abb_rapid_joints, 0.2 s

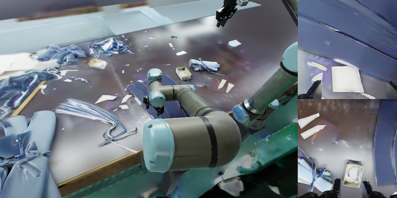R joints 85 -97 68 -70 -90 -4, 441 -200 527, 14 0 -99, 1 100 0, 32. L joints 68 -114 142 -118 -90 -135, 302 322 108, 0 0 -100, -92 -40 0, 87. Camera -227 612 888, 61 -30 -74, -44 -90 0
T_ROB_R: MoveAbsJ [85.4,-97.0,68.4,-69.9,-89.8,-3.6], vmax, fine, tool0;
T_ROB_R: g_MoveTo 31.5;
T_ROB_L: MoveAbsJ [68.2,-113.9,141.8,-118.2,-90.0,-134.7], vmax, fine, tool0;
T_ROB_L: g_MoveTo 87.1;

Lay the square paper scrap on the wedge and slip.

T_ROB_R: g_MoveTo 32.0;
T_ROB_L: MoveAbsJ [74.8,-114.1,142.1,-118.3,-90.0,-128.1], vmax, fine, tool0;
T_ROB_L: g_MoveTo 87.6;
